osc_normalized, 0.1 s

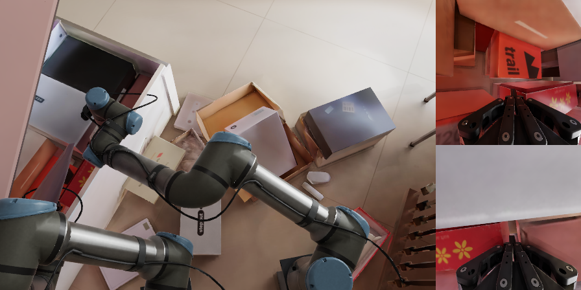R 667 376 237, -1 9 -100, 72 -69 -7, 1. L 417 608 231, 53 -7 -85, 71 -52 48, 0. Camera 52 63 1579, 35 -7 -93, -18 -98 0

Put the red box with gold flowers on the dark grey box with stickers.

[-0.009, 0.009, 0.008, 0.000, 0.000, 0.000, 0.99, 0.014, -0.015, 0.011, 0.003, -0.008, -0.004, 1.00]
